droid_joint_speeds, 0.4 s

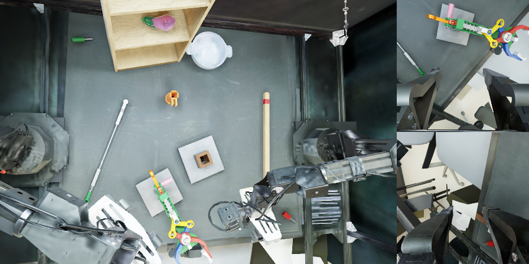R joints 12 4 20 51 64 -17, -238 -129 162, -72 -1 -70, 69 12 -71, 36. L joints -30 -15 7 1 83 108, -157 177 278, -10 -21 -97, -74 -64 22, 55. Camera -4 200 850, 6 -26 -96, -1 -97 26

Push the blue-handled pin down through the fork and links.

[0.63, -0.41, 0.37, -0.73, -0.03, 0.08, 0.41, -0.07, -0.96, 1.00, 0.06, -0.36, -0.66, 0.10]
